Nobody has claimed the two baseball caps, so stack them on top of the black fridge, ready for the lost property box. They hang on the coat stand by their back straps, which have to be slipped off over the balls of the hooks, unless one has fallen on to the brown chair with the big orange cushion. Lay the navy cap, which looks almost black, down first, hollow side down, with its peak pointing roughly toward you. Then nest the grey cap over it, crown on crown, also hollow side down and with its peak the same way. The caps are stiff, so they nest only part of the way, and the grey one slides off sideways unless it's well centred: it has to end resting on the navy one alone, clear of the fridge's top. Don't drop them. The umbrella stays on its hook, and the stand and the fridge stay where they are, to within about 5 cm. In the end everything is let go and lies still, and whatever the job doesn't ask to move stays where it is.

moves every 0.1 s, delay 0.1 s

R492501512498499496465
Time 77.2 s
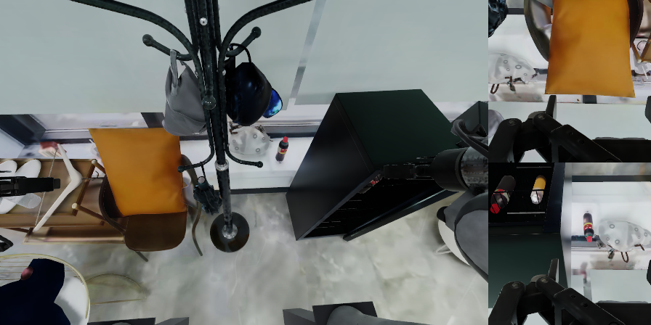C558 R598607314498588547400500496088e590561165 L394604300498587549400501494088e419564151

R483502524496498492465
R475503536495497488467
R478501536495498489476
R478502540494497490485
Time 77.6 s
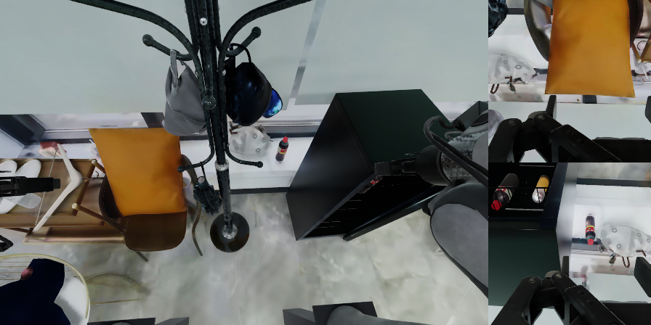C558 R592608319504589545401508492059e588556170 L394604300498587549400501494088e419564151

R478502543494497491494
R475502547494496490500
R479501540496497492500
R478503542496496493500
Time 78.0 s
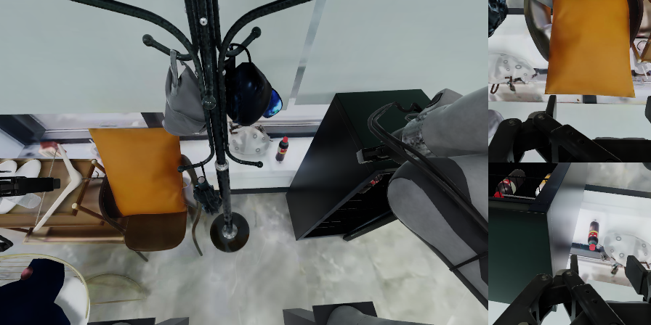C558 R586610329511591540402517487052e587546183 L394604300498587549400501494088e419564151

R478504544495495494500
R476504547495494494500
R480503541496495495500
R479505543496495496500
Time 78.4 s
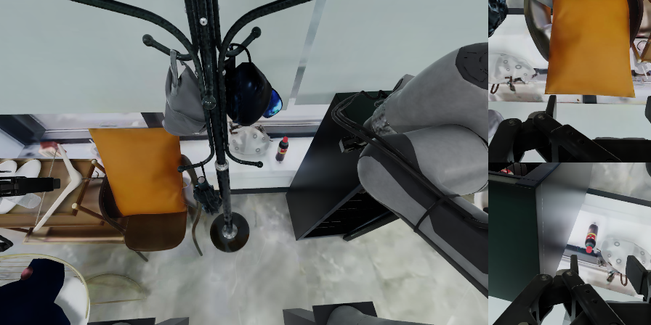C558 R579613339514592536405522480052e586540197 L394604300498587549400501494088e419564151

R479506545496494497500
R477507548495493497500
R481505542496493498500
R481507544496492499500
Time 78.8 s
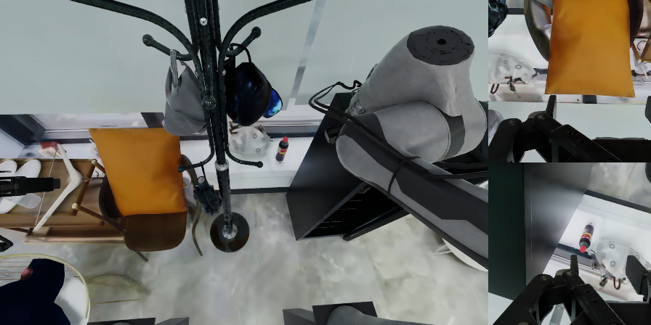C558 R573615349514593533406523474052e585536211 L394604300498587549400501494088e419564151

R480507545495490500500
R478508548495488501500
R482506542496489501500
R481508543495488502500
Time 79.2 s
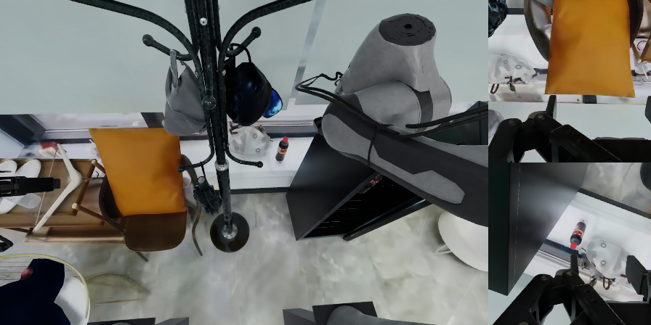C558 R568618360511595530409522465052e585535225 L394604300498587549400501494088e419564151

R480508544495486504500
R477509548494484506500
R481507539495487505500
R481508541496486507500
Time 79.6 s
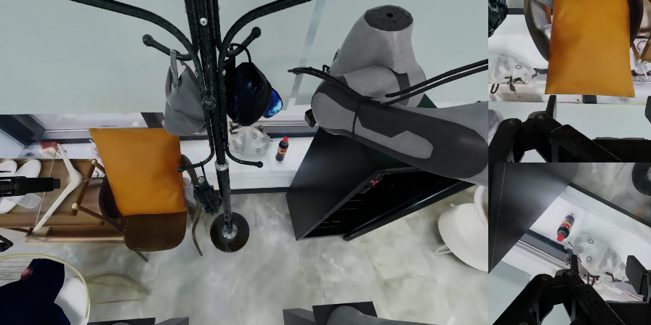C558 R563622371504596527414517453052e585536237 L394604300498587549400501494088e419564151

R479508542495483509500
R481505538496484509500
R481505540497482511500
R480506541497479513500
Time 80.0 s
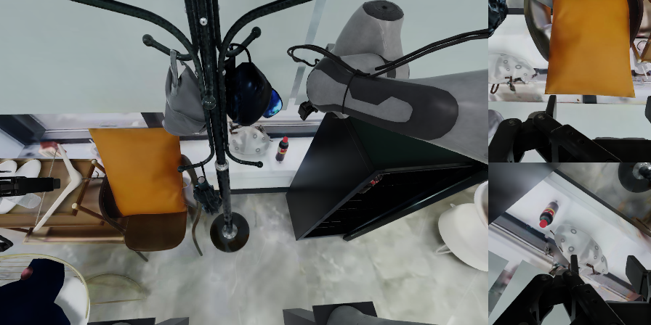C558 R558624381493597525420509440052e586539249 L394604300498587549400501494088e419564151

R480504539498477515500
R482502538498476517500
R485500534500476518500
R485497530501476519500
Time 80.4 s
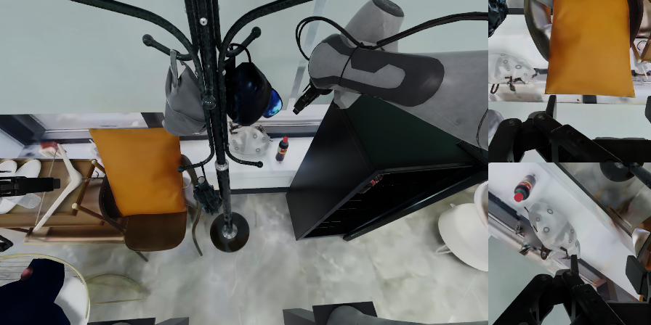C558 R553627390473594519435497424052e587543260 L394604300498587549400501494088e419564151

R485494525503477520500
R486491521504477521500
R487488516505478521500
R488487512506479522500
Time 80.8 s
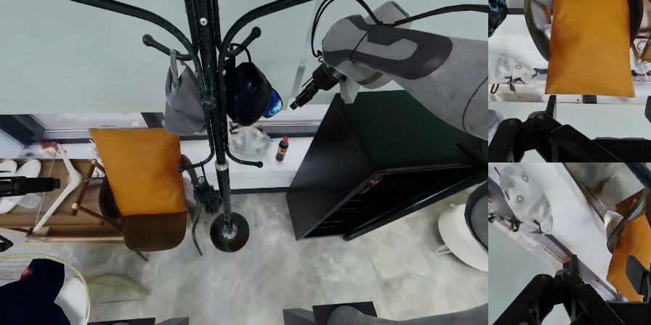C558 R549626395452587513454488412052e591548268 L394604300498587549400501494088e419564151

R490485509507479522500
R490483506507480523500
R492482502508481523500
R493481500509481524500
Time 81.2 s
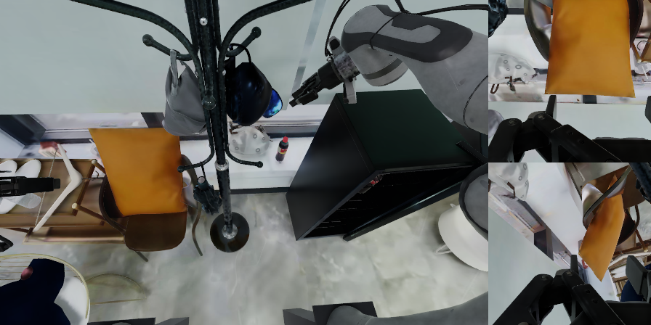C558 R547623395433574507474486405052e595551273 L394604300498587549400501494088e419564151

R494480497510482524500
R494479495510483525500
R495479492511484525500
R495480490511484526500
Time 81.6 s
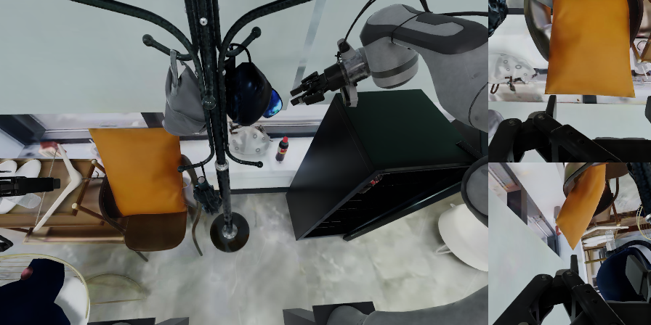C558 R545619393418557500493490401052e601554276 L394604300498587549400501494088e419564151

R496481487512485526500
R496483486512486526500
R497488483512487526500
R497491482511488525500
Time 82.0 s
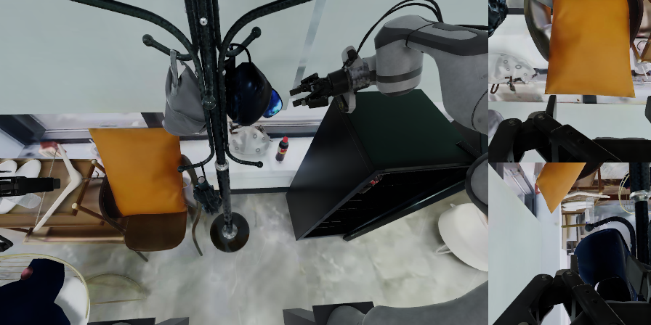C558 R544616388407536492509499400052e606558279 L394604300498587549400501494088e419564151

R498494486508491520500
R498497487507494517500
R498498489506495514500
R498498489505496512500
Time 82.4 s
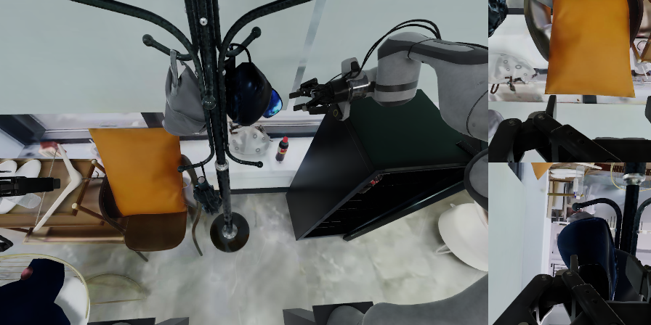C558 R543617384403520486516507402052e610562281 L394604300498587549400501494088e419564151

R498498489504497510500
R499498489504497510500
R499498489504497509500
R500499489504498509500
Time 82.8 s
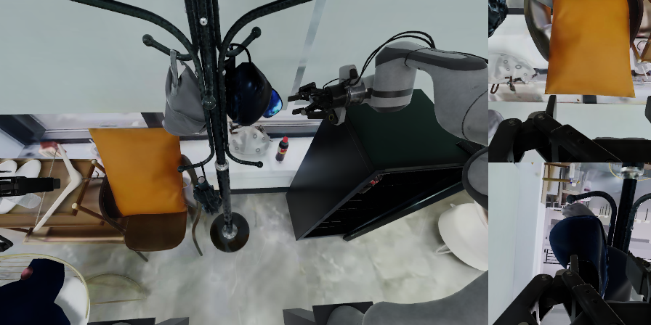C558 R542618381402514483519511402052e612564283 L394604300498587549400501494088e419564151

R500497492503499507500
R501496494502499506500
R501494496502500504500
R501493497502500504500
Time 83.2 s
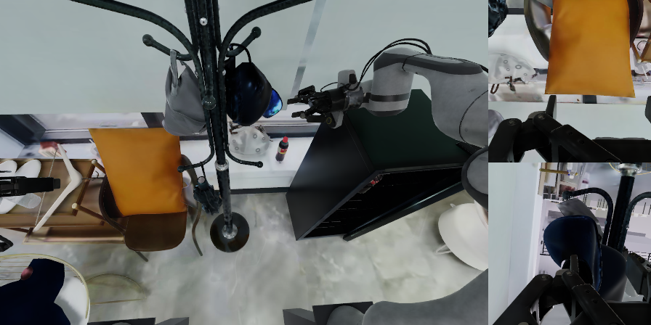C558 R542619380402510482520513403052e613565283 L394604300498587549400501494088e419564151

R502493497502500503500
R502494497502500503500
R502495498
R501497498
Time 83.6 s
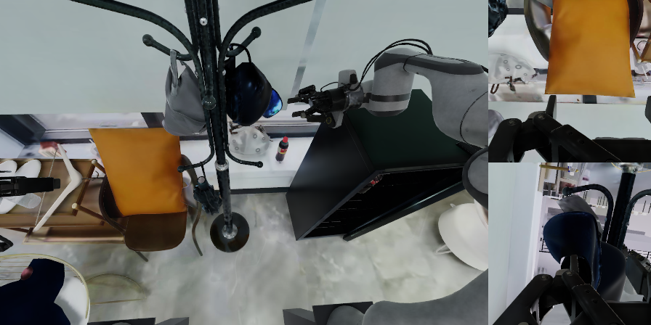C558 R542618380402508482519515403052e613565283 L394604300498587549400501494088e419564151

R500499498
hold
hold
hold
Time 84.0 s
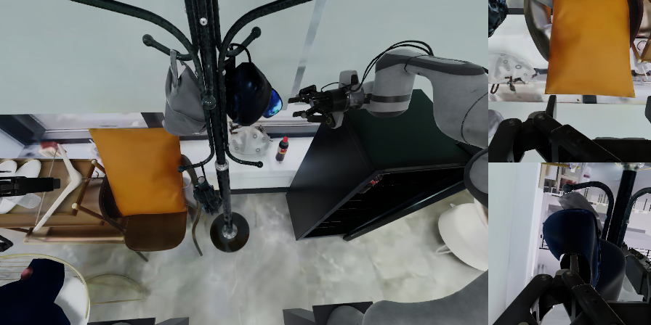C558 R542618379402507482519515403052e613565283 L394604300498587549400501494088e419564151

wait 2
R489497496
R478495493500500500500
R469496491
R467498491501500499500
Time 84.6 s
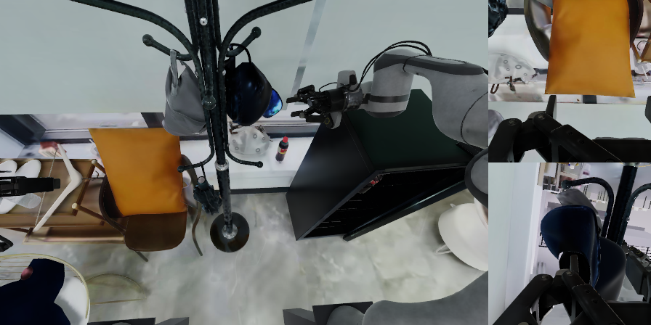C558 R538616378402505481520515403052e612564282 L394604300498587549400501494088e419564151

R470502494
R475504497
R480504499501502497500
R484505501501502498500
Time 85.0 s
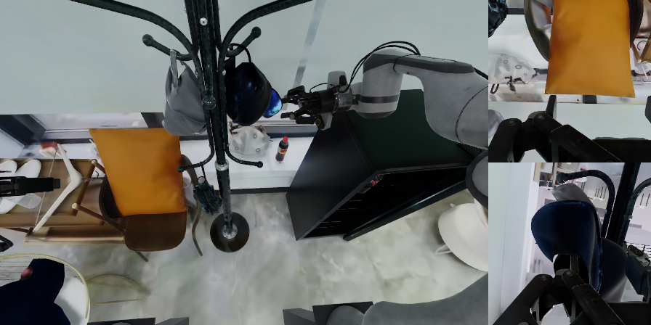C558 R530615375402505479521516404052e610562282 L394604300498587549400501494088e419564151

R486504502501502498500
R490504503501502498500
R490504503501502497500
R489504503501502497500
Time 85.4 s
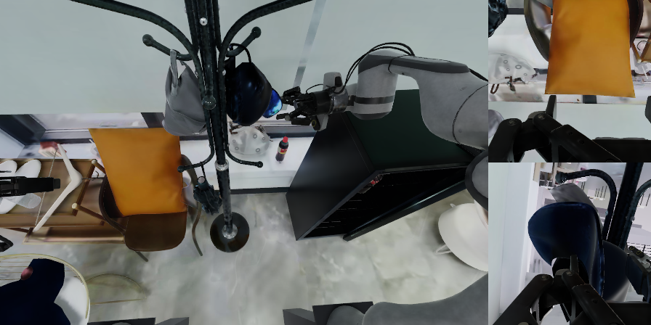C558 R528616374402504479521516404052e609561281 L394604300498587549400501494088e419564151

R488503502501502497500
R488503502500502498500
R491503503500502498460
R494503504501502498460
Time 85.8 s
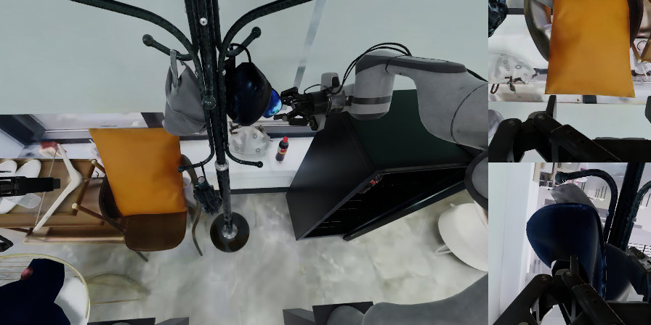C558 R525616374402504480521516403050e608561281 L394604300498587549400501494088e419564151

R496503504501502497460
R496503505501502497460
R496503504501502497468
R496502503501501498477
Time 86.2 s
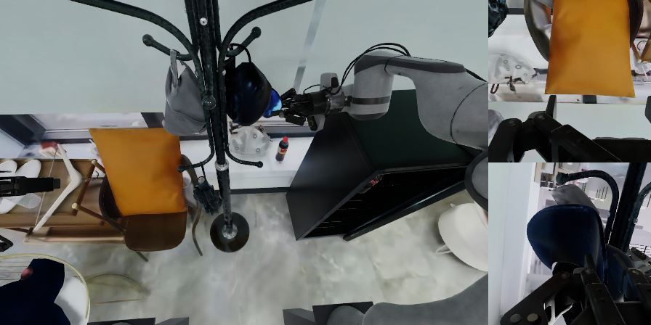C558 R525616374402505481520516403014e608561281 L394604300498587549400501494088e419564151

R497502502500501498486
R499502500500500499493
R500502499500500499495
R500502499500500500495
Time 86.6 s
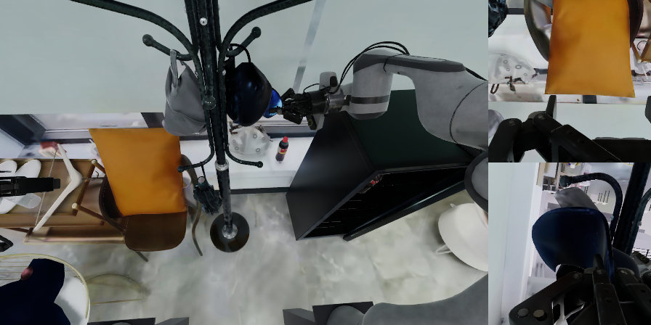C558 R524616375402507482519516403005e607560281 L394604300498587549400501494088e419564151

R500502499500500500495
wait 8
R511494507503501497496
R522487515505503494496
R532480523507505491496
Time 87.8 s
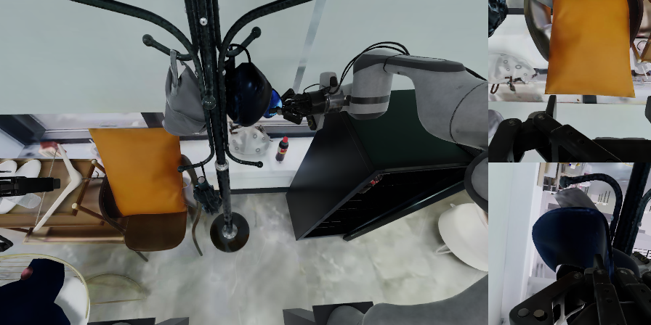C558 R525616376402508483519517403005e607559280 L394604300498587549400501494088e419564151

R538475528509507489496
R541472530509507489496
R541471530509507489496
R540470529508507490496
